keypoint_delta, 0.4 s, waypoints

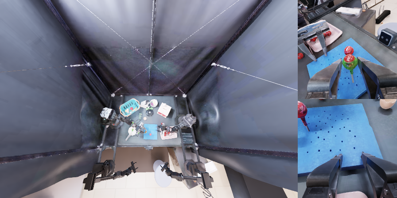R 140 1217 151, -88 46 15, 16 -2 99, 31. L -8 1125 104, 84 33 -43, -51 20 -84, 26. Camera 1246, 3 90 44, 100 -3 0

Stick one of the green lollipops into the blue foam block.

R500500500501500504499500496 L519514503516459504498471477
